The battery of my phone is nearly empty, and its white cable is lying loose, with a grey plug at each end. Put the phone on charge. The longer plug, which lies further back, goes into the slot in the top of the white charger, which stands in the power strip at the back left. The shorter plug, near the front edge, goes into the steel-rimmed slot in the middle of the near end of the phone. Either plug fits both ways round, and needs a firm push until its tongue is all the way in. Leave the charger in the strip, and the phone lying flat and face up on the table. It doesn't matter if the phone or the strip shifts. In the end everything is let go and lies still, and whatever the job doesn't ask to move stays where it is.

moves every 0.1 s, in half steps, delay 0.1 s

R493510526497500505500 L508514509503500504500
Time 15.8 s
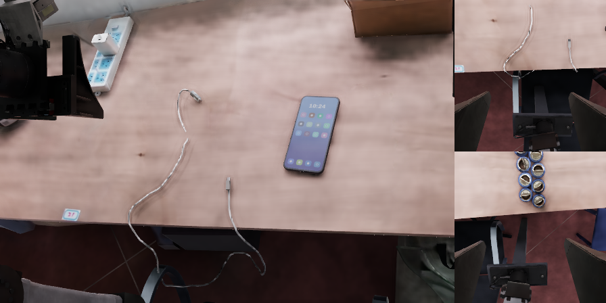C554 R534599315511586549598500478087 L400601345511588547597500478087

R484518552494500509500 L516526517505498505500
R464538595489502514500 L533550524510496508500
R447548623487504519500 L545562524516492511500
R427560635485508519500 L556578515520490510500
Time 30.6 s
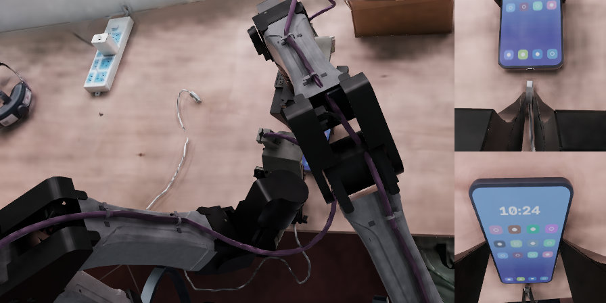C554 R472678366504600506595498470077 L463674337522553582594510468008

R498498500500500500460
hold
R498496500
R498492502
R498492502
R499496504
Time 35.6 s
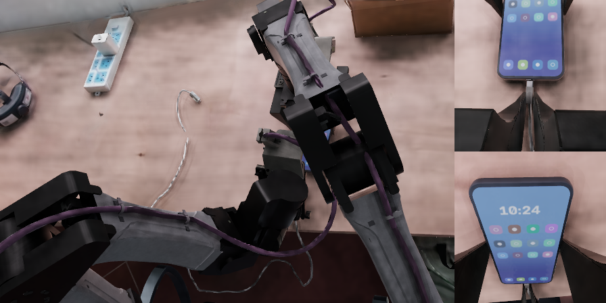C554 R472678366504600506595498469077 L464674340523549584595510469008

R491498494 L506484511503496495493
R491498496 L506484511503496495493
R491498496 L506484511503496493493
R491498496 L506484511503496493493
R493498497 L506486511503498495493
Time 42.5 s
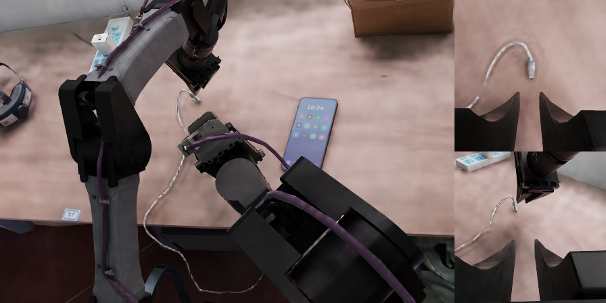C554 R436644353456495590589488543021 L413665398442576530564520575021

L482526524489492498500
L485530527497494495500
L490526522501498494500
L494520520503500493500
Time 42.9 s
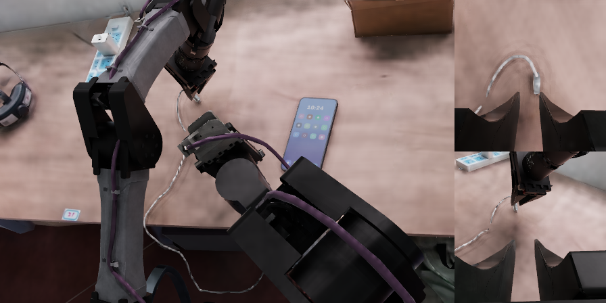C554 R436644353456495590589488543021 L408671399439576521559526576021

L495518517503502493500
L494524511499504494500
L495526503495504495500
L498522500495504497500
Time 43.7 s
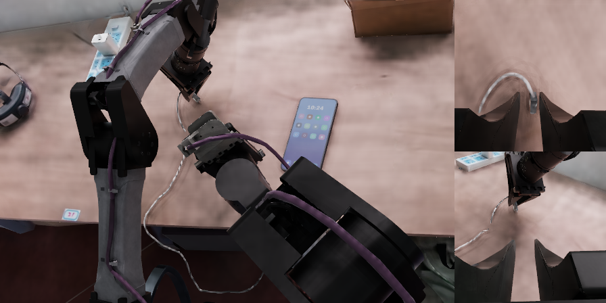C554 R436645353456495590589488543021 L405674402440576523559523578021

L508508500495504497500
L508508500497504496500
L509506504497504496500
L507500503
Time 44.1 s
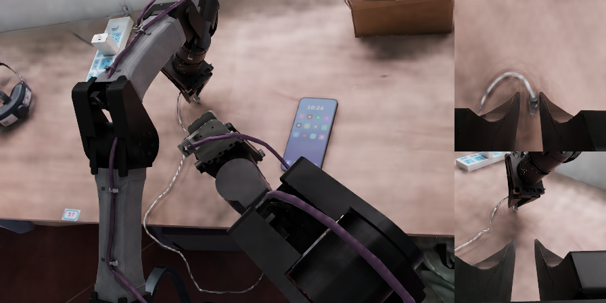C554 R436645353456495590589488543021 L406675402441577522560524577021

L505498505
L503496504
L502496502
L502496502
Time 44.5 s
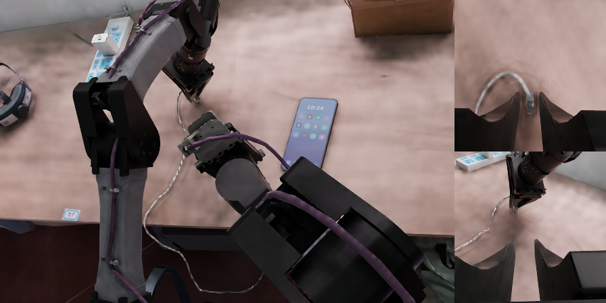C554 R436645353456495590589488543021 L406675402441578523561523576021

L500496502
hold
hold
hold
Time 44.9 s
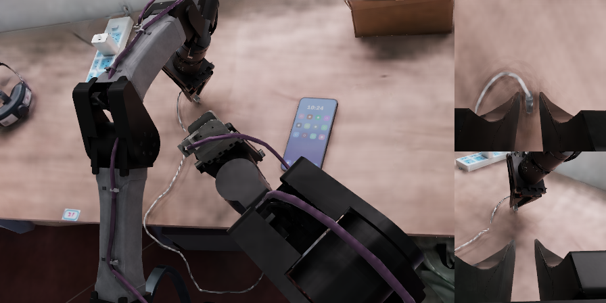C554 R436645353456495590589488543021 L406675403442578523561523576021

L500500500500500500478
L500500500500500500478
L500500500500500500492
L500500500500500500493
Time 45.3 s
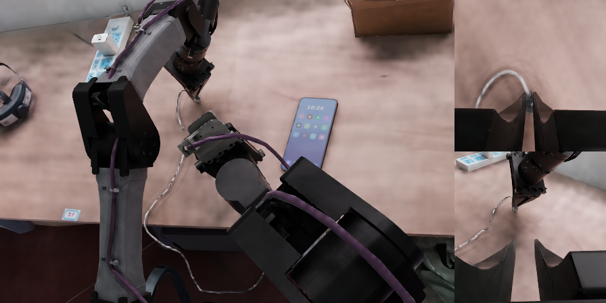C554 R436645353456495590589488543021 L406675403442578523561523576007

L500500500500500500493
L500500500500500500493
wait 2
R496498509 L500474500499502496493
R489496516502498502500 L502450502498504492493
R482492534507498503500 L521418484495516473493
R475482550511498506500 L538398464489528455493
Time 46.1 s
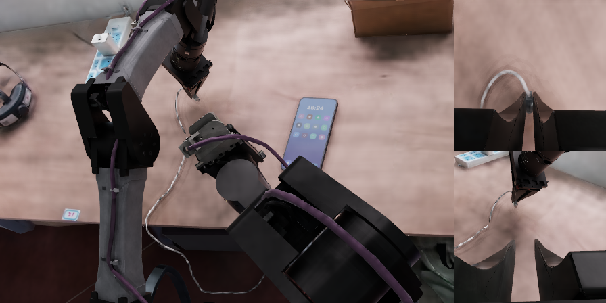C554 R435647354456497590589487543021 L407671402445580522563523574007

R475472558516496507500 L556380432484540438493
R477472560516496507500 L574362418488548427493
R485474556515498505500 L575374414492548428493
R485478550513498506500 L575398414491548434493
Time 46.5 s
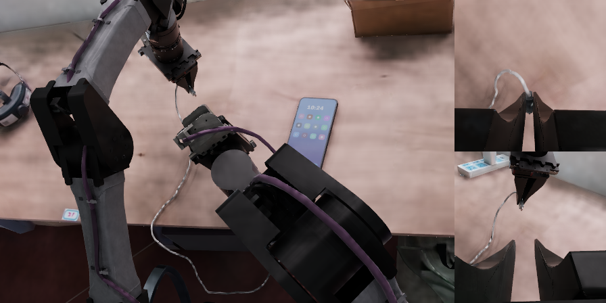C554 R431646362454490588589488544021 L415653391476595522581507559007

R490478541511498504500 L559430427492538449493
R494478534509498504500 L546450442494530460493
R499476525509500504500 L527466462497518474493
R500476520507500503500 L515472475501512484493
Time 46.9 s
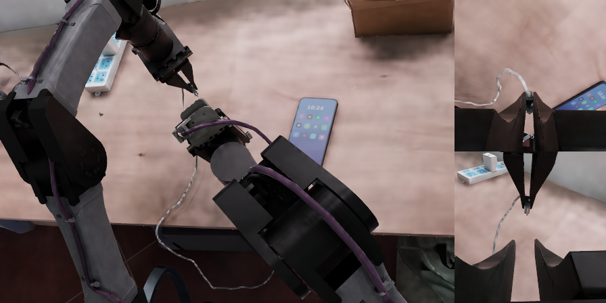C554 R429646365453487588588487545021 L422647383499598519589492545007

R502480518507500503500 L507474482502506491493
R502478518507502503500 L503474485505504493493
R502480518 L502472489505502495493
R503480518 L502472489505500495493
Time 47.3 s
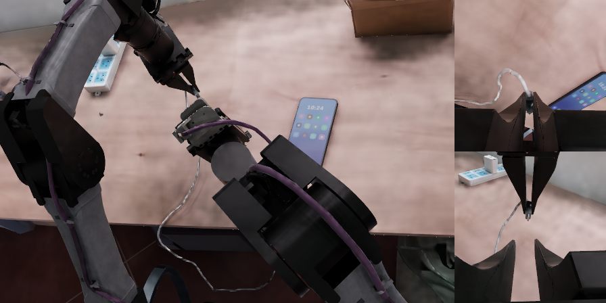C554 R429645365453486587588487545021 L423647381501598518590491543007

R505484513 L501474494505500495493
R504492509 L499484496
R501496504 L500496498
L500506498
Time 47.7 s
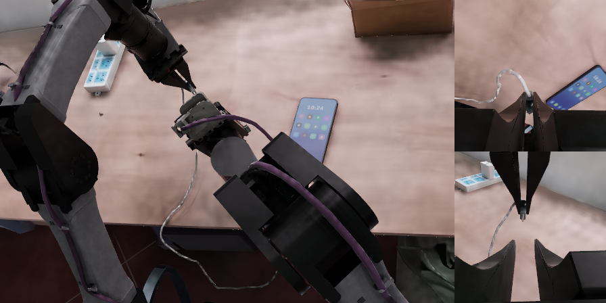C554 R430643367454484587589487544021 L423643381504598521589487543007

L500506498
L500504498
hold
hold
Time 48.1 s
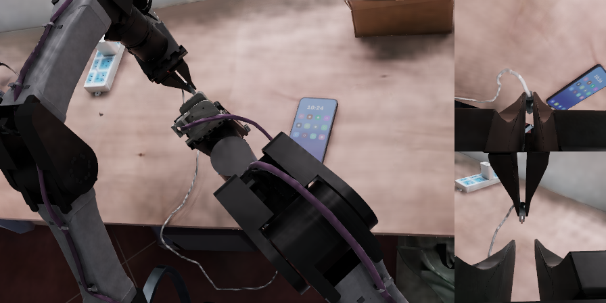C554 R429643367454484587589487544021 L423643380504598520589488543007

R490494512492500502500
R481490526486502503500
R478484533487502505500
R480472533492504510500
R483478530496504509500
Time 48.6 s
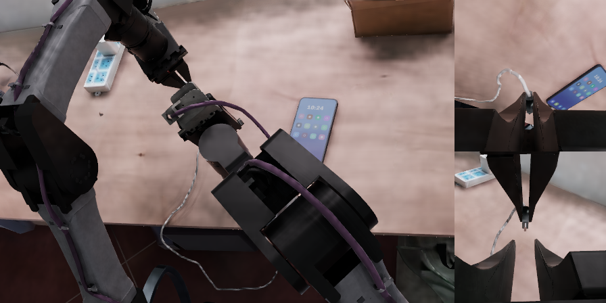C554 R426643372454490588589488545021 L423643380504598520589488543007

R489486527498504509500
R497502517495504505500
R504512507493504504500
R504508507495504503500
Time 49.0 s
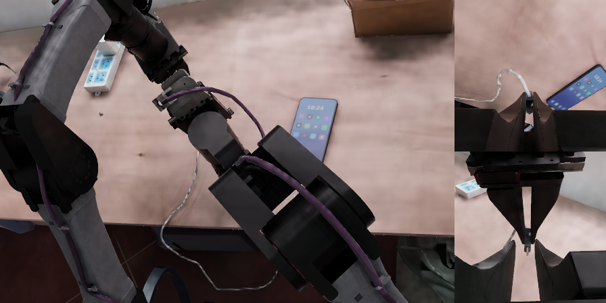C554 R424641375454488588589490545021 L423643380504598520589488543007

R500504510495504503500
R502506510495504503493
R504506507496504503493
R503506505496502503495
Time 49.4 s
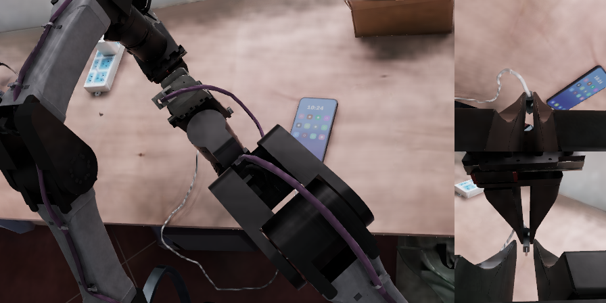C554 R423641376454489588589490545014 L422643381503598521589488543007

R503504504 L504502499
R503502504
R503502504
R503502504
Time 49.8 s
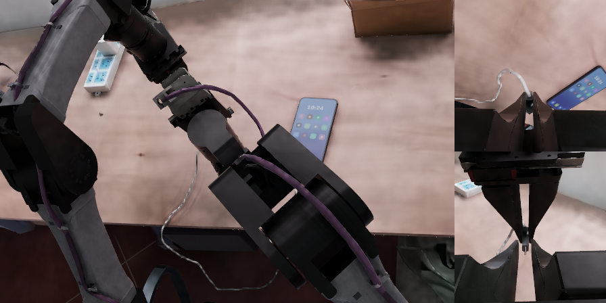C554 R423641376454489588589491545013 L422643381503598521589488543007

R503502504
R503502504
R503500504
R504500501
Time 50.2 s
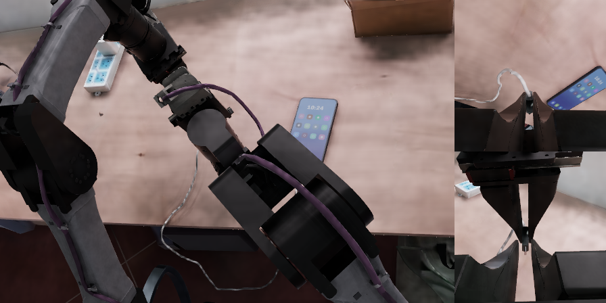C554 R423641376454489588589492545013 L422643381503598521589488544007

R504500501
R504500501
R504500501500502500487
R504500501500502500487
